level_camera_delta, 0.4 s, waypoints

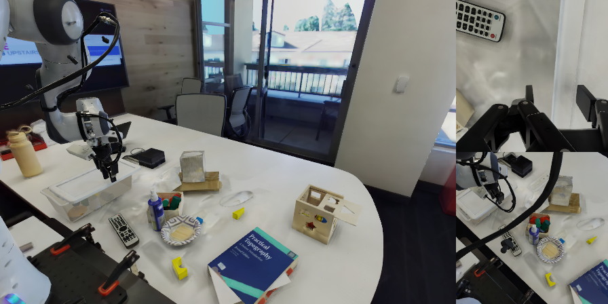R -517 519 819, 2 100 -2, -86 2 51, 50. Camera 669, 0 43 90, 100 0 0

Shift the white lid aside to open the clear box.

R491522507502502502501
